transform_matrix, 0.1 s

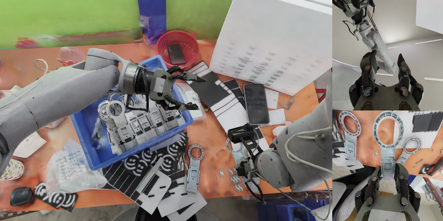R 254 -233 86, 5 9 -99, 29 -95 -7, 37. L 407 -65 326, -24 -97 1, 92 -22 34, 53. Camera 198 13 851, 30 0 -95, 1 -100 0
right matrix: 0.956 0.290 0.052 0.254 0.285 -0.955 0.088 -0.233 0.075 -0.069 -0.995 0.086; gripper: 0.037
left matrix: 0.324 0.915 -0.239 0.407 -0.093 -0.221 -0.971 -0.065 -0.942 0.337 0.013 0.326; gripper: 0.053

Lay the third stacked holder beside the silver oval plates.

right matrix: 0.992 0.035 0.117 0.238 0.032 -0.999 0.022 -0.221 0.118 -0.018 -0.993 0.046; gripper: 0.020
left matrix: 0.324 0.915 -0.240 0.407 -0.093 -0.222 -0.971 -0.065 -0.942 0.337 0.013 0.326; gripper: 0.054
